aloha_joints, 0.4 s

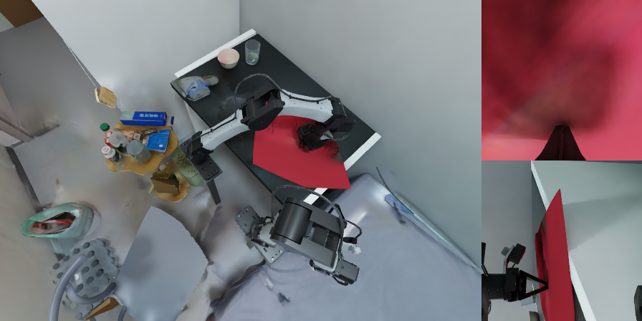R joints -64 95 27 -17 -73 3, 233 -299 48, 87 40 -30, -26 -15 -95, 98. L joints -33 139 119 -80 -1 -15, 361 -37 18, -14 11 -98, -31 -95 -6, 0. Camera -103 -214 846, 25 31 -92, 78 -62 0
[-0.572, 2.426, 2.069, -1.392, -0.019, -0.264, 0.00, -1.115, 1.654, 0.469, -0.300, -1.266, 0.058, 0.99]

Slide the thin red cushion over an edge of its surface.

[-0.594, 2.491, 2.087, -1.377, 0.030, -0.278, 0.00, -1.116, 1.661, 0.439, -0.291, -1.283, 0.071, 1.00]
